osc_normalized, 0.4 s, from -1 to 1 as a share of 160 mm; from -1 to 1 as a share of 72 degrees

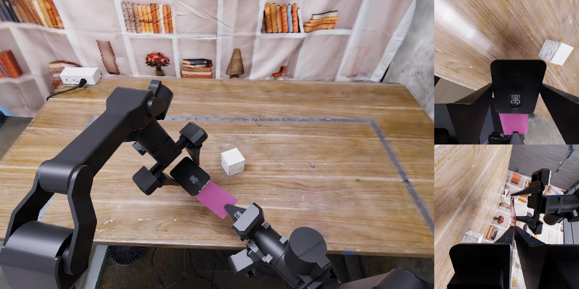R 333 4 129, 71 70 -7, -16 26 95, 0. L 427 111 130, 7 -38 -92, 66 -67 33, 60. Camera 50 28 644, 68 1 -73, 2 -100 0

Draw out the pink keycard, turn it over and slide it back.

[0.024, 0.006, 0.001, -0.022, -0.020, -0.023, 1.00, 0.008, 0.008, -0.001, 0.000, 0.000, 0.000, 0.54]
